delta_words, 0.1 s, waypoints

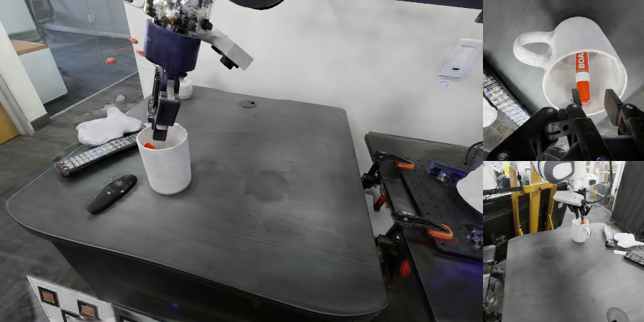R -132 225 354, -26 96 -9, 32 0 -95, 31. Camera 366, 3 63 77, 100 -5 0

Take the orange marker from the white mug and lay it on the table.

R left 6 down 14 away 2 tipaway 0 close 1
